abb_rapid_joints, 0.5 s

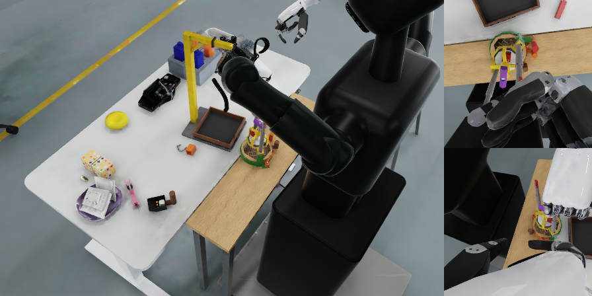R joints 112 -67 -11 98 -37 41 -8, 343 -164 405, -41 59 -70, 90 38 -22, 25, tips -15 121 192, -16 173 200, -26 128 150, -48 134 143, -69 139 137. L joints -114 12 36 -78 86 12 -30, 361 -29 268, -25 1 -97, -3 -100 0, 17, tips 57 136 190, 60 176 200, 60 135 146, 80 139 136, 101 145 128. Camera -145 775 1143, 40 -48 -78, -77 -64 0
T_ROB_R: MoveAbsJ [111.8,-67.2,-10.8,98.4,-36.9,41.2,-8.0], vmax, fine, tool0;
T_ROB_R: g_MoveTo 25.2;
T_ROB_R: Set_thumb [-14.7,120.8,191.6];
T_ROB_R: Set_index [-16.1,173.2,200.3];
T_ROB_R: Set_middle [-26.3,127.5,149.7];
T_ROB_R: Set_ring [-47.7,133.9,143.5];
T_ROB_R: Set_little [-68.8,139.3,137.3];
T_ROB_L: MoveAbsJ [-113.8,12.2,35.7,-78.3,85.7,12.0,-29.7], vmax, fine, tool0;
T_ROB_L: g_MoveTo 16.7;
T_ROB_L: Set_thumb [57.4,136.5,190.4];
T_ROB_L: Set_index [60.1,176.3,200.1];
T_ROB_L: Set_middle [59.8,135.4,146.1];
T_ROB_L: Set_ring [79.7,139.3,136.2];
T_ROB_L: Set_little [100.6,144.6,128.3];

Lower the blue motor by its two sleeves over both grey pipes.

T_ROB_R: g_MoveTo 29.5;
T_ROB_R: Set_thumb [-14.7,121.3,191.5];
T_ROB_R: Set_index [-16.1,172.9,200.2];
T_ROB_L: MoveAbsJ [-117.0,26.7,37.2,-96.1,84.0,14.4,-20.3], vmax, fine, tool0;
T_ROB_L: g_MoveTo 22.3;
T_ROB_L: Set_thumb [57.3,137.1,190.2];
T_ROB_L: Set_index [60.1,175.7,200.0];
